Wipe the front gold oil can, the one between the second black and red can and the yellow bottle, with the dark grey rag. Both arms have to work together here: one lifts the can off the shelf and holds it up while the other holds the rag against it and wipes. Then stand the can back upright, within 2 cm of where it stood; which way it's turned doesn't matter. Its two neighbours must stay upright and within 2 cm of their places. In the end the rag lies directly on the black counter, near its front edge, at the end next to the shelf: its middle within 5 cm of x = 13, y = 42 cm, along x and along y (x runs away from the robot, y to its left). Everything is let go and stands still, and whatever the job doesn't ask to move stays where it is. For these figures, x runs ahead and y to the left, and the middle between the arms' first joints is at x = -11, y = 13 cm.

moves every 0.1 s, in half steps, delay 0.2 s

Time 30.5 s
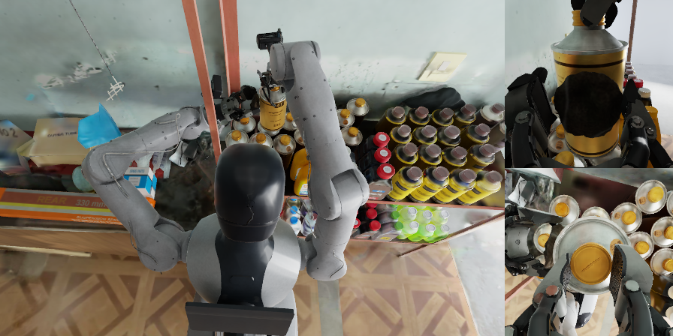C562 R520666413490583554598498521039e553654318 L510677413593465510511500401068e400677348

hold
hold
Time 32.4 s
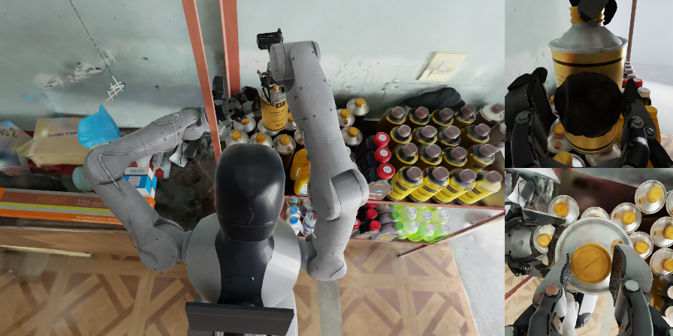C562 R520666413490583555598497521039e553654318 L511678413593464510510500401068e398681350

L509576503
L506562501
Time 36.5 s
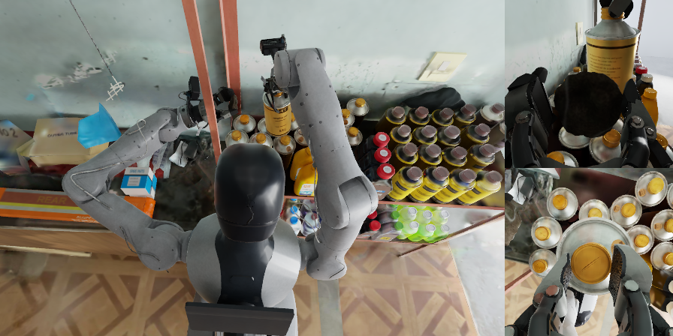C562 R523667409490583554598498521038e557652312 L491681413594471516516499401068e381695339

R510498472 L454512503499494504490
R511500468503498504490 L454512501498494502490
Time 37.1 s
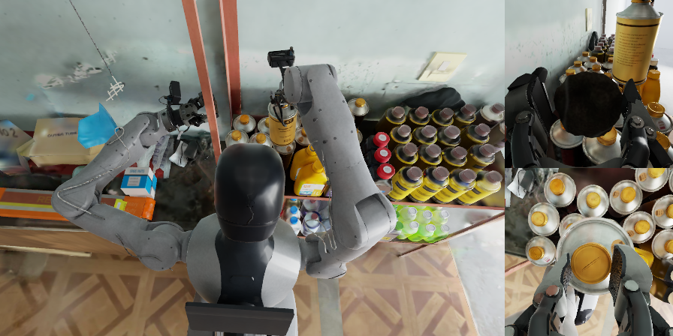C562 R527669399488583555598501521038e564651300 L473687414595477522523499403068e373701329

R514502459501500504490 L445528499497494509490e482532466
R517502453 L433532499495492509490e482538462
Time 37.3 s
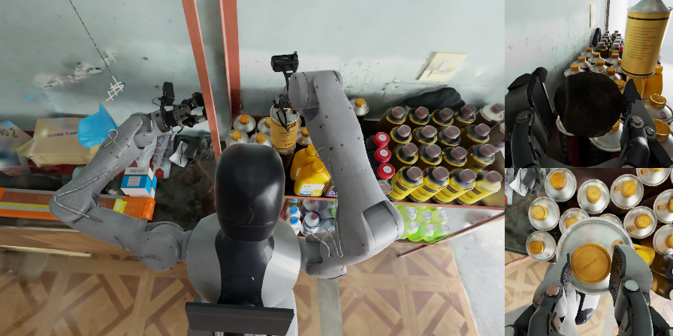C562 R529670395486583555598502521038e567651295 L467689414595481524525499403068e371704326

R513500470 L456520501497494505490
R513502470501500504490 L463524496497494507490
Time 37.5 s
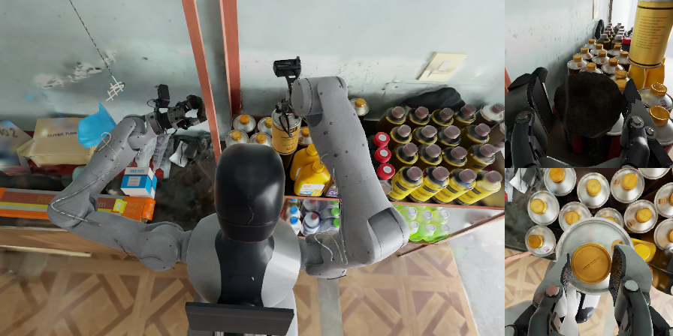C562 R530670390486583555598503521038e569651292 L461693414595485527527499404067e370707323

R518504461 L460542488494494513490
R521504452501500506490 L451550487492492515490
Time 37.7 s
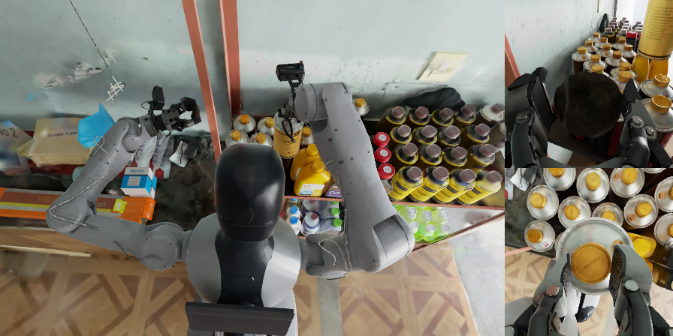C562 R531671388485582555598503521038e570652289 L458695414595486529529498404067e369709320

R513502468 L470530491495496509490
R511504470 L479534485495496509490
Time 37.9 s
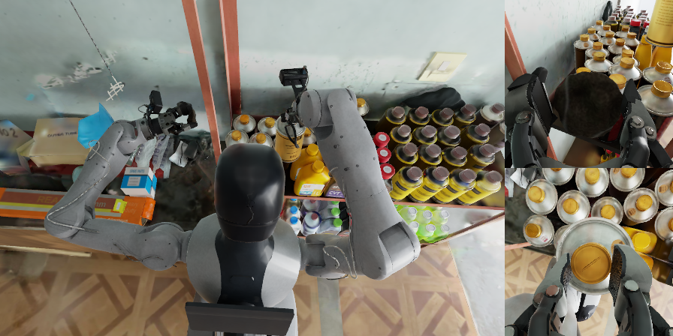C562 R534671383484582555598505521038e573653285 L452702413594495532532497405067e368711316

R514506461503500504490 L480554479492496515490
R519508452 L474564478490494516490
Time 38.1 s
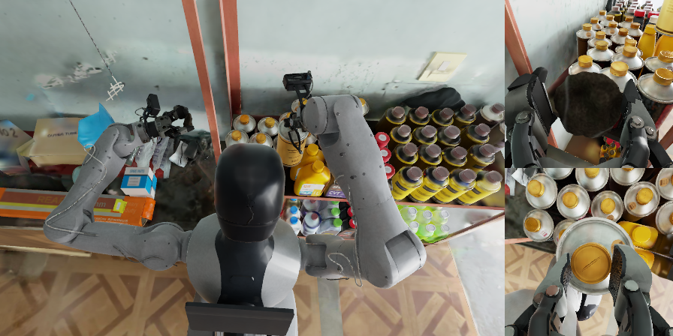C562 R534672381483582555598506521038e575654282 L451704412594497533533497406067e367713314

R513502470 L484538486493496509490
R507512481501500504490 L492540485494496511490
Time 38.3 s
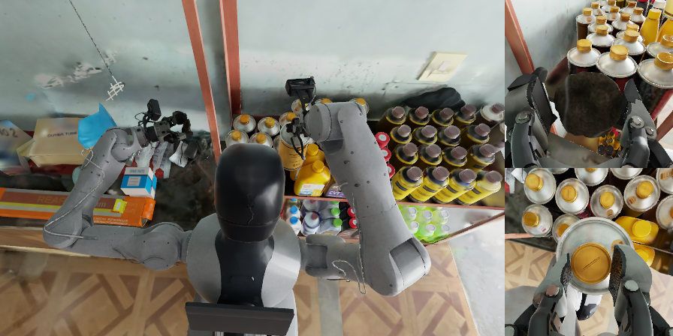C562 R537673376483581555598506521038e577655278 L448712410593505535536496407067e366716310

R506526485 L495556479490496516490
R507534483 L492566473489496518490
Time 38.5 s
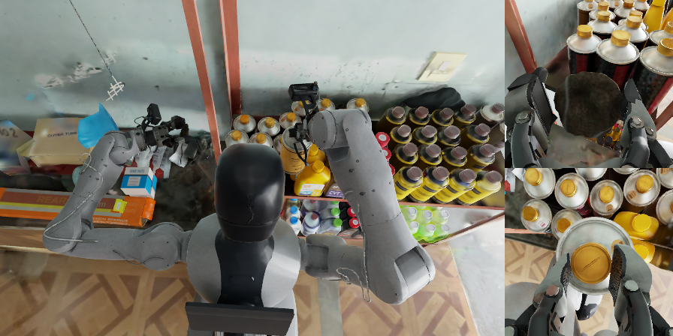C562 R537674374482581556598507521038e579657275 L447716409593510537537495407067e366717307

R504520487 L495542483494496511490
R501522494 L495540483494496511490
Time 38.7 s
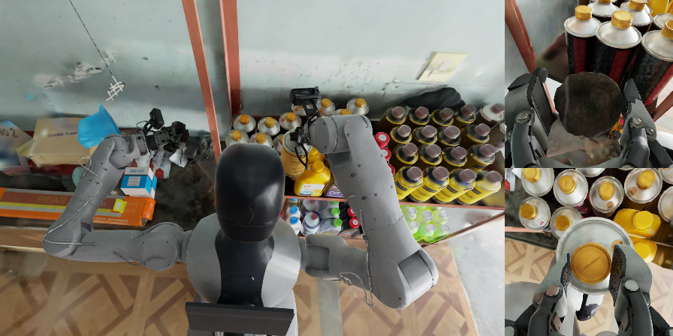C562 R538677373482581556597508521038e580658273 L446722407591516537539494408067e366719305

R498528498 L492556477490496516490
R500536498 L492566473491496518490
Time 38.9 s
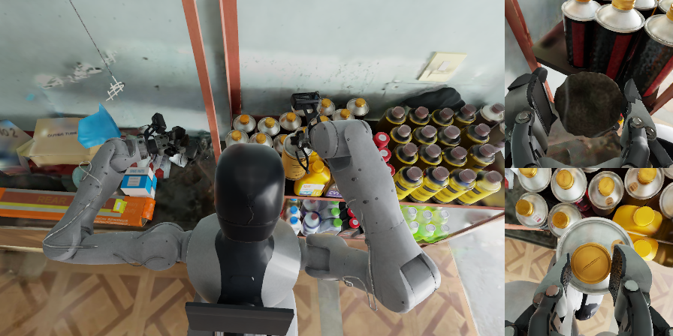C562 R539679372482581556597508521038e582659272 L446726405590521538540493409067e366720303

R500524498 L495542483494496511490
R498524498 L495542483492496511490e501496482
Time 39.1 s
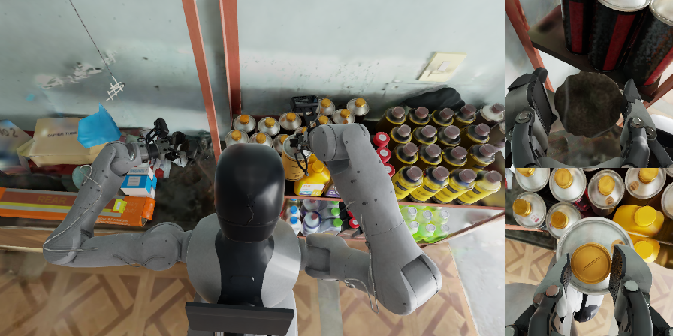C562 R538682372482581556597508521038e583659271 L445733403588528539542493410067e366722301

R496528499 L494558477490496516490e501494480
R498536498e522508500 L492572473489496518490
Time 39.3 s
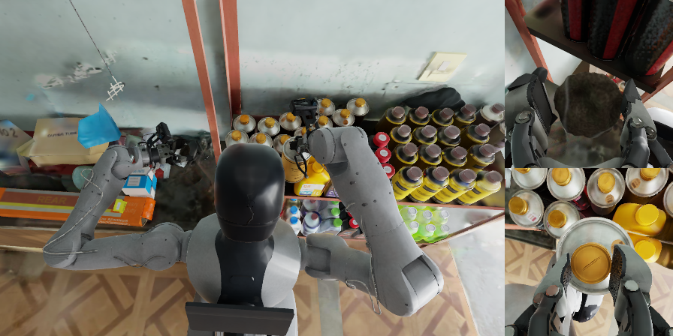C562 R538685372482581556597508521038e583660270 L444739401585534540545492411067e366723298

R500524498e521508503 L495546481492498511490
R494522499 L495542481492496511490
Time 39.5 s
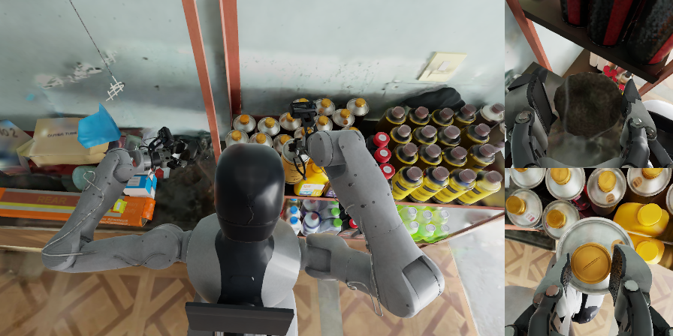C562 R538688372482581556598508521038e584660270 L443744399583540540546492412067e366722296

R492526501 L494558477490494516490
R492530499 L494568473489496518490
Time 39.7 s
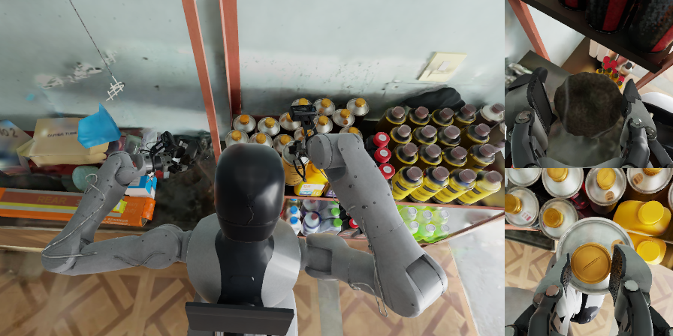C562 R539691372482581556598508521038e586661270 L442751397579546540548491413067e367723294

R493520497 L497546480492498511490
R494520499 L497544482492498511490
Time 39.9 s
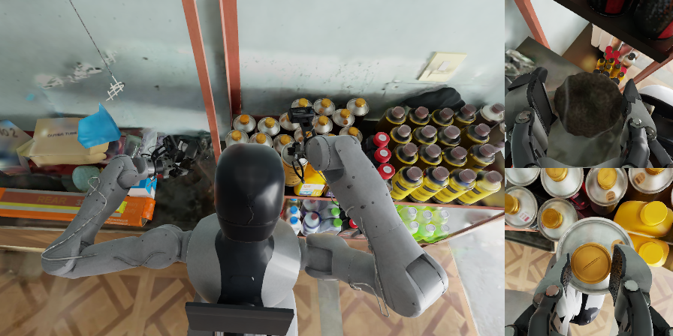C562 R538694372481581556597508521038e587661270 L441758394575553539551491414067e367723293

R494526501 L492558477490496516490
R494532499 L493570471489496518490
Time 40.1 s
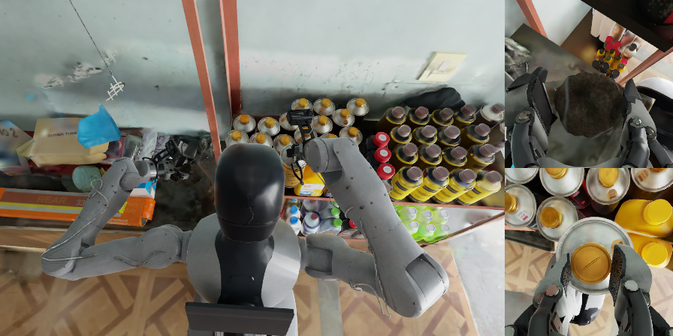C562 R537696372481581556597508521038e587662270 L441762393573557539552492415067e367723292

R494520499 L497546480492496511490
R496520501e515504508 L497544480492498511490
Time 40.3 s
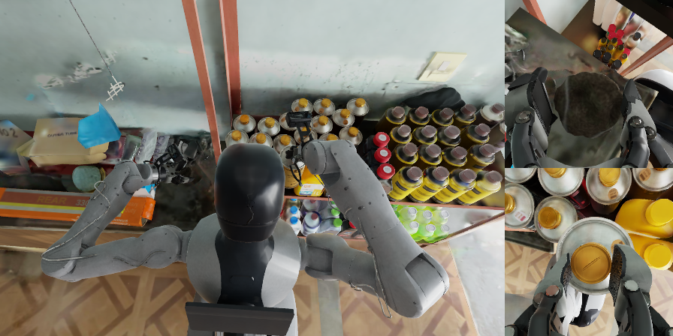C562 R537699373481581556597508521038e587662270 L440767391569562538554492416067e367723291

R496526503e520506509 L492558477490496516490
R494534499 L493570471489496518490e499482504
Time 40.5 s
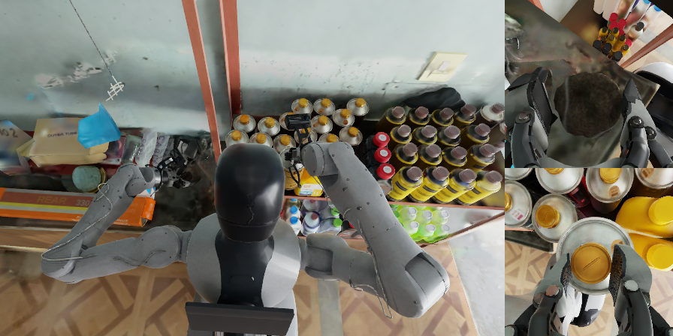C562 R537701373482581556598508520038e589662271 L439773389565567537556492417067e367723291

R494522499 L499546478492498511490e499482506
R496520499 L499546478492498511490
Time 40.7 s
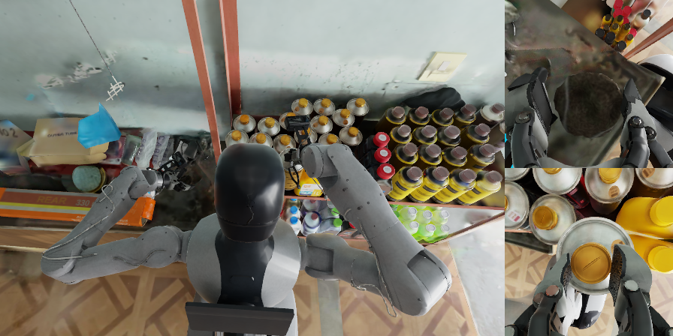C562 R537705373482581556598508521038e590662271 L438781386559572536558493419067e367722291

R496526501 L494558477490496516490
R498532500 L495570468487496518490
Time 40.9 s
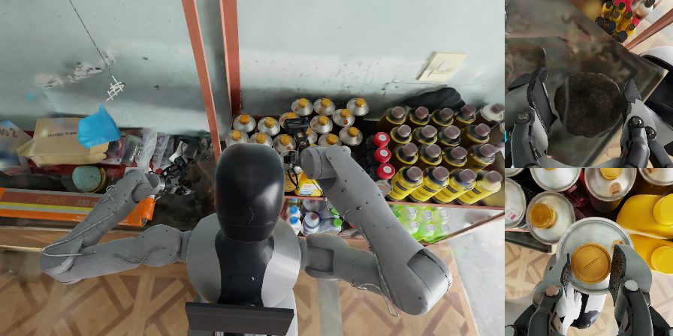C562 R537706373482581556597508521038e590663272 L437785385555575535559494420067e367720291

R498522500 L499546478492498511490
R498522500 L500546478492498511490
